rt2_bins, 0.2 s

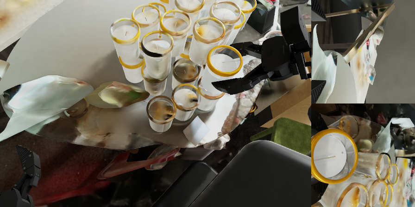R 269 -291 187, 64 43 -64, 56 -83 0, 76. L 479 237 173, 95 -15 -27, -16 -99 -1, 108. Camera 159 35 686, 29 -28 -92, -70 -72 0

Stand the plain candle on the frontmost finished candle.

0 128 128 124 128 129 128 112 128 128 128 128 128 128 0
